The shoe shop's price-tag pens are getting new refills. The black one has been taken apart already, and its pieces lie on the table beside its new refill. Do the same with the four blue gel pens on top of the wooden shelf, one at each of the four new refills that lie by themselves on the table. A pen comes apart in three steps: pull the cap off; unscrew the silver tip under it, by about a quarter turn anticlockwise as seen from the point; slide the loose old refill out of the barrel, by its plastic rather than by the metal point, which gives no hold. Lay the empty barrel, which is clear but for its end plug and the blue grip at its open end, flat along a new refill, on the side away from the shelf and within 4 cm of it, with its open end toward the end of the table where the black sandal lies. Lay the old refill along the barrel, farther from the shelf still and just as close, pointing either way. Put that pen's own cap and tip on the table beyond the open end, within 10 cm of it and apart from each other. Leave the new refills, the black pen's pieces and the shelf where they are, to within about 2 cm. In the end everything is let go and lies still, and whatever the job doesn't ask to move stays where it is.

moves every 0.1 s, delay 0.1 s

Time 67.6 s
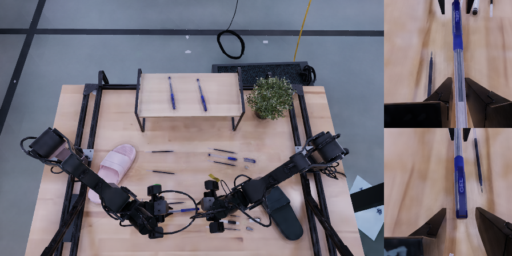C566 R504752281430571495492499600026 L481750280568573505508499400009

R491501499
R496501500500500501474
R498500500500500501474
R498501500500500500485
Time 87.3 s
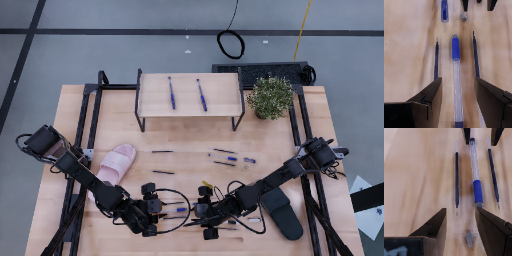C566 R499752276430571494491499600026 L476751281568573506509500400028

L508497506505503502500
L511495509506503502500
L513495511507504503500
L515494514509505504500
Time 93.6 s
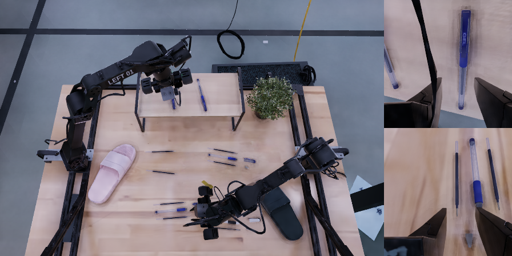C566 R499752276430571494491499600026 L480712385515597517403517484028

L499511501499500504500
L499513501499500505500
L499510500500501503500
L499510500500500503500
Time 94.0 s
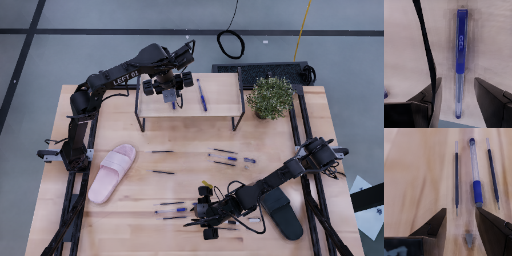C566 R499752276430571494491499600026 L480716385510598516402513484028

L499511501499500504500
L499510501499500503500
L499510501500500503500
L499510501500500504500
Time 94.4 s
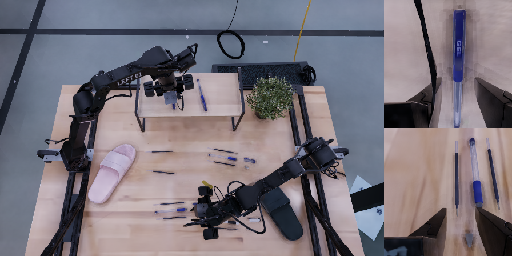C566 R499752276430571494491499600026 L480720385506599515402508484028

L500510501499500504500
L500506501
L499505500500500502500
L499506500500500503500
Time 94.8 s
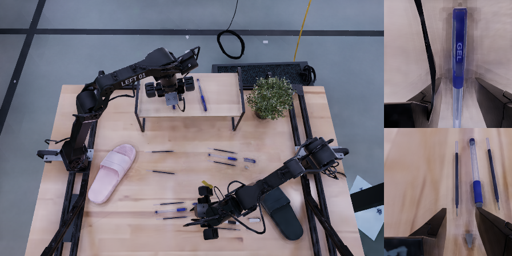C566 R499752276430571494491499600026 L480723386502599515401505484028

L500505500
L500504500
L500504500500500501472
L499504499500500501472
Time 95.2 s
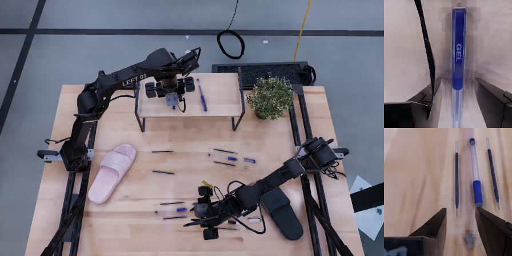C566 R499752276430571494491499600026 L479723386501599515401503485028

L499503500499500500483
L500503500499500500492
L500503500499500501492
L500502499500500501492
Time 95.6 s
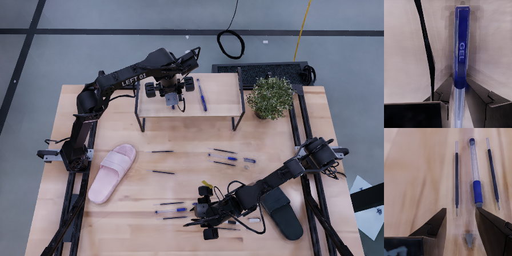C566 R499752276430571494491499600026 L479723386501599515401503484009

L500497499500500499492
L500491499500500496492
L500492500500500497492
L500489500501500496492
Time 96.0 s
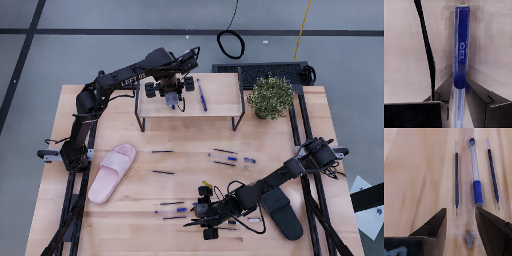C566 R499752276430571494491499600026 L479722386503599515401505484009

L501486500501500495492
L500489500501501497492
L500495500
hold
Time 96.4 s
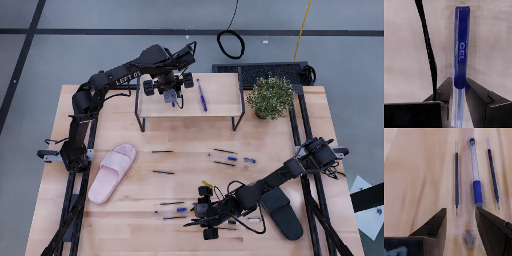C566 R499752276430571494491499600026 L480718386508598516402510484009

hold
hold
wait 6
L501499498500499499492
L505499491500496498492
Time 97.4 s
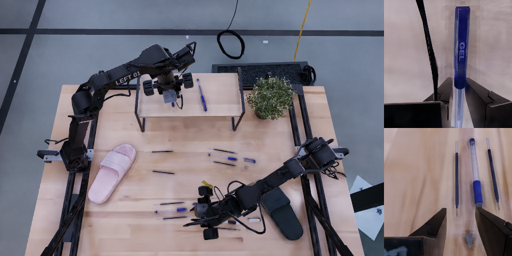C566 R499752276430571494491499600026 L479718386508598516402510485009

L508497482499493497492
L512496474498489495492
L513496467497487494492
L513495462497485494492
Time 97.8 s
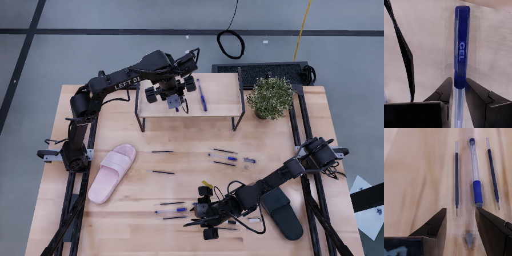C566 R499752276430571494491499600026 L482717380510598516404513476009

L512494460496484494492
L511494460496484494492
L509495460495484494492
L507496463495486495492
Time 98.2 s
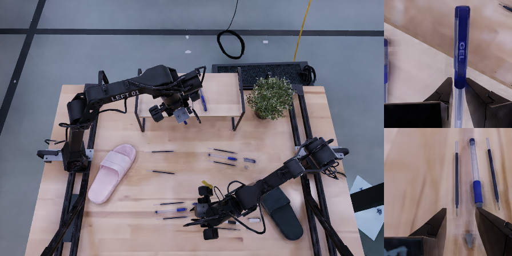C566 R499752276430571494491499600026 L487715362516598514414520453009

L504497468496488495492
L503497476497491496492
L502498486498494498492
L500499495
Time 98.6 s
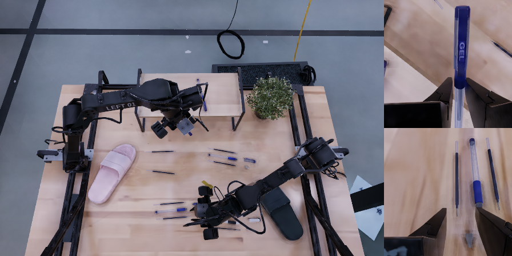C566 R499752276430571494491499600026 L489713350519597512424522439009

hold
hold
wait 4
L501502498
L501507494498497501492
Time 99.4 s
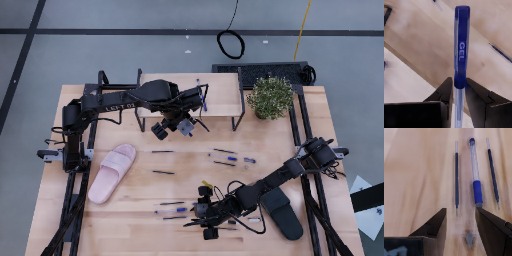C566 R499752276430571494491499600026 L489713350519597511425522438009

L502513488497494502492
L502518482496491502492
L501524477495489503492
L501528473494486504492
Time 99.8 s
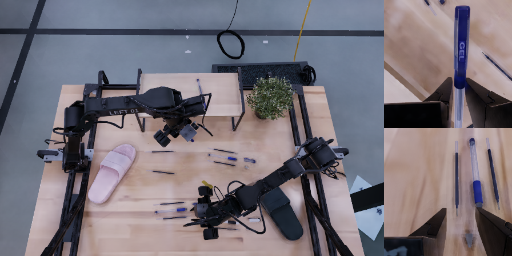C566 R499752276430571494491499600026 L490719344516598509430518431009

L499531469494484505492
L497533467494483506492
L494535466495483507492
L491535466496482507492
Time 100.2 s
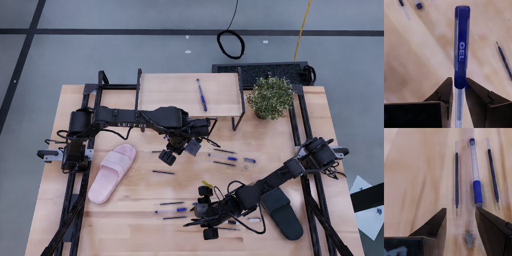C566 R499752276430571494491499600026 L489731332508600504447508416009

L488534466497482507492
L486532468498482507492
L485530471499483507492
L485528474500484507492
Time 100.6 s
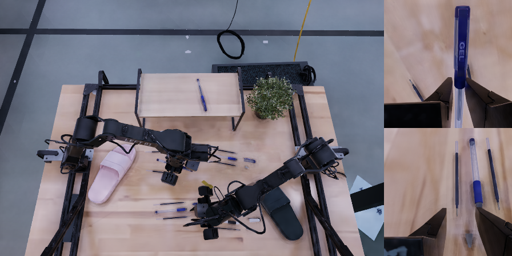C566 R499752276430571494491499600026 L484744319497600502469501405009

L486524478500487506492
L488519483500489504492
L490513488500492503492
L493508493501495502492
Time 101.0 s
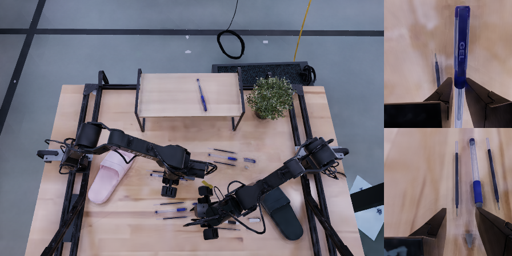C566 R499752276430571494491499600026 L479753311490599501486500401009

L497503497
hold
hold
hold
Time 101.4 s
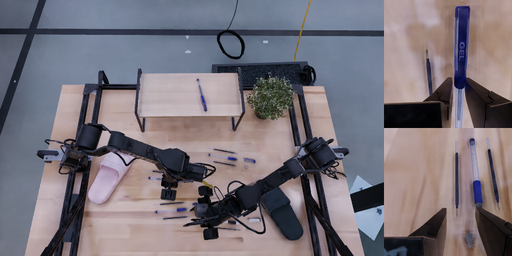C566 R499752276430571494491499600026 L477754309489599501489500401009

hold
L500505499
L500509500
L499512500
L500511500
R502500505500502500500 L500509500
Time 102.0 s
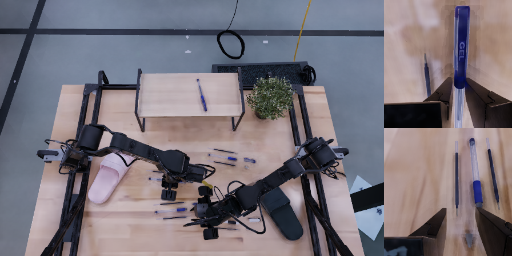C566 R499752276430571494491499600026 L477757309489599501489500401009

R504500511500503500500 L500507500
R505500513500503500500 L499504500500500501516
R504500514500503500500 L499502500500500501516
R503499513500503500500 L499498500500500500513
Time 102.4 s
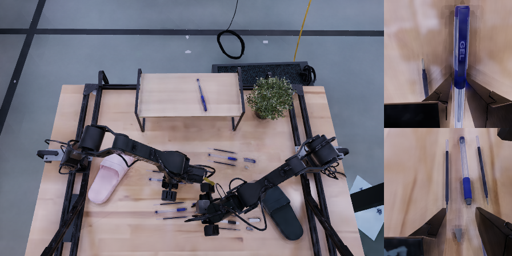C566 R500751280429571497494499600026 L477760309488599501489500401016

R503500514500503500500 L499496500
R502499513500503500500 L495496501499500492500
R502499514500503500500 L491498502498499484500
R501498514500503500500 L489499501498500479500
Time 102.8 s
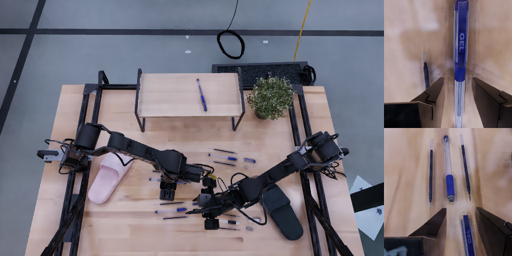C566 R501751285429570500498499600026 L476758309495600500489500401023

R501500513500503500500 L490498501498500480500
R500500509 L494499500499500488500
R501500507500502500500 L494499501499500489500
R500499509 L493498501499500487500
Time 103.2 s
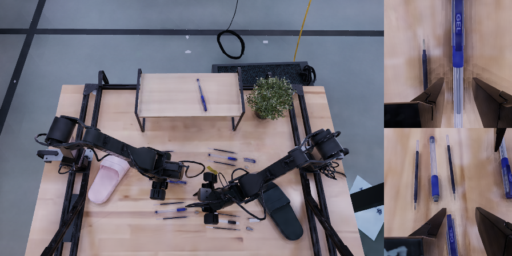C566 R501750289429570502502499600026 L473758310518598498489500401023

R500500509500502499500 L492499501498500487500
R500501508 L494497500498500488500
R500499507500502500500 L494498501499500489500
R500499507 L495497500499500489500
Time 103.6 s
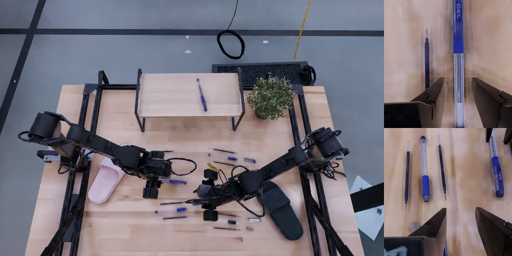C566 R501750293429571504504499600026 L470757310535594495488500401023

R500500506 L495498501499500491500
R500500506500501500500 L496497501499499492500
R500500505 L497496500500500492500
R500500505500502500500 L498496500499500493500
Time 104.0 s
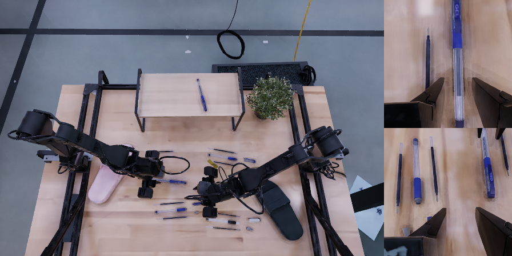C566 R501750295429571505506499600026 L468756310546588494489500401023

R501500505 L498497501499500493500
R500500504 L498497500499500494500
R500501505 L497498501500500494500
R501501503 L498498500500500496500
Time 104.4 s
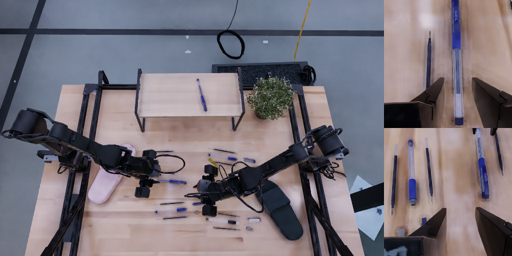C566 R501750297429570507508499600026 L468755310554584493489499401023

L498498500500500496500
L499496500499500494500
L498497501499500493500
L498496501499500493500
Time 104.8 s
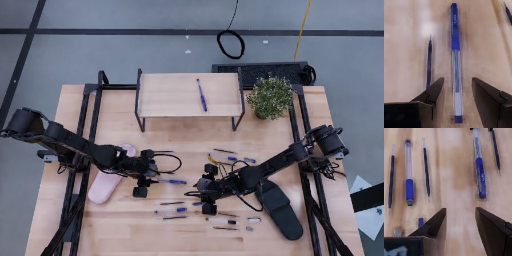C566 R501750298429570507508499600026 L467753310561579493488500401023

L498496501500499494500
L499496500500500494500
L499498499500500496500
hold
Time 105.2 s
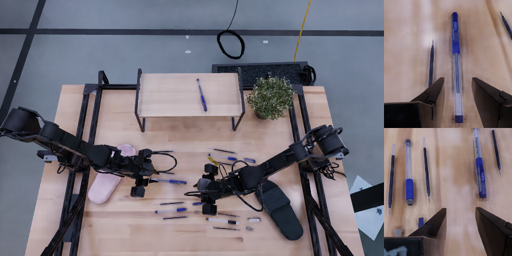C566 R501750297429570507508499600026 L467752310567574493489500401023

hold
hold
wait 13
R499501502 L502506501
R498500504500501500500 L504511499
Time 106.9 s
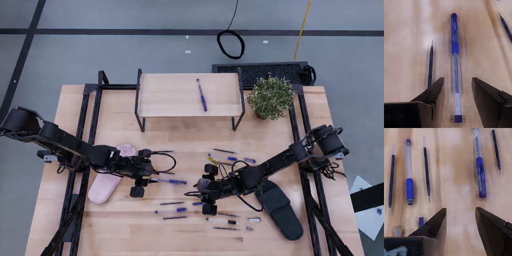C566 R501750297429571506508499600026 L466752310568573492489500401023

R498499504 L504510499
R499500504 L504510499
R498500505 L505513499500499500500
R498501504 L505511499
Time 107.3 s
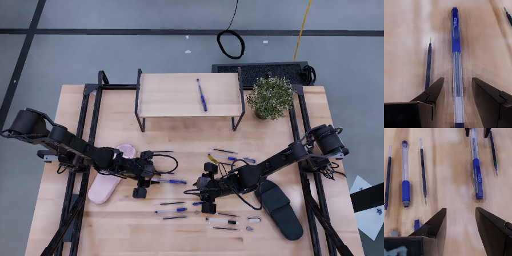C566 R501750299429570507509499600026 L468756310568573493489500401023

R498501504500501500500 L503508500
R498501505 L500507500
R498501506 L499504500
R498500507
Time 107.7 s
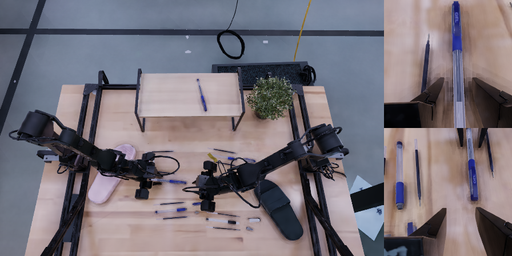C566 R500750301429571507509499600026 L469759310568573493490500401023

R498501507500501500500 L500500500500500500477
R497501507 L501500500500500500477
R498501506 L500497500500500500488
R499501504 L500493500500501500492
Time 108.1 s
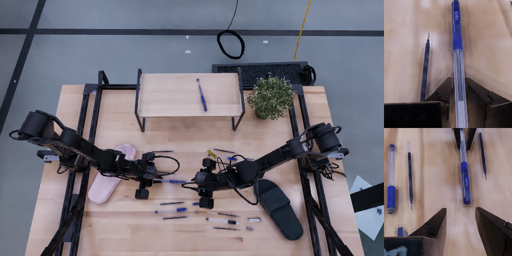C566 R499750304429570508510499599026 L469759310568573493490500401009

R499500503 L500492500500500500492
R499500503500501500500 L501493500500500500492
R499501503 L501494500
R499501502 L501493499
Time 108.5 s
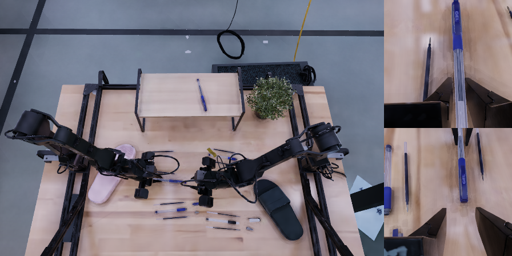C566 R499750305429570508510499599026 L469757310568573493490500401009

R499500503 L500494499
R499500503 L501494500
R499500501 L500495500
R499500502 L500495500
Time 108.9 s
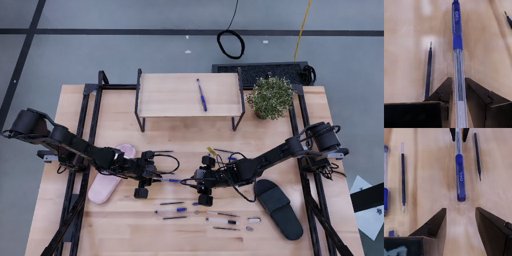C566 R498750306430570508511499599026 L469755310568573493490500401009

L500497500
L501497499
L501496499
L501495500
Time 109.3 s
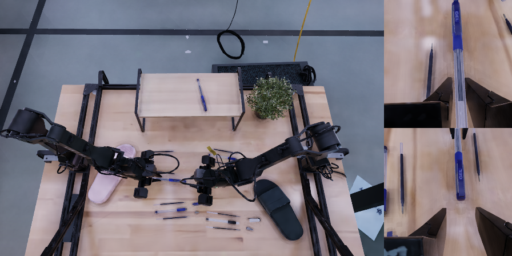C566 R498750306430570508511499599026 L469753310568573493490500401009

L500495500
L500495500
L501495499
L501495500
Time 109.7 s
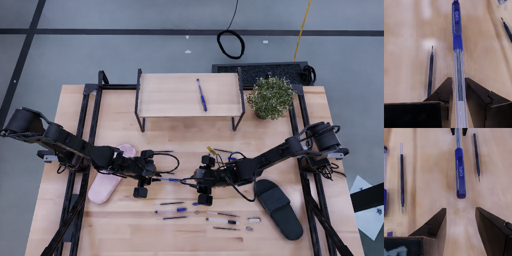C566 R498750306429570508511499599026 L469752310568573493490500401009

L501496500
hold
hold
hold
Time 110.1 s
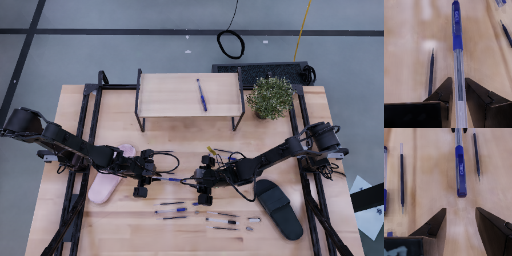C566 R498750306429570508511499599026 L469751310568573493490500401009

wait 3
R494502501
R489505502
R492504502
R491502501
R488503501
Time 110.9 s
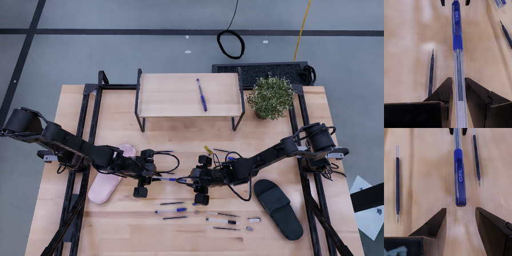C566 R495752307430570509511499599026 L469751310568573493490500401009

R491501500
R491501501
R488500501
R491500500
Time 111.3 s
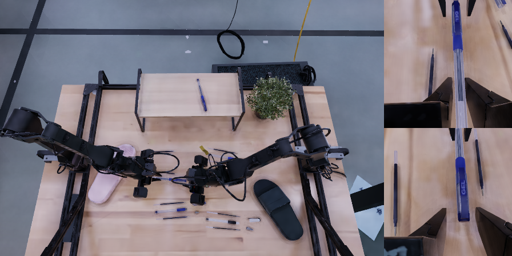C566 R491753307429570509511499599026 L469751310568573493490500401009

R495499501500500501474
R498500500500499500474
R499500500501500500485
R499500500500500500487
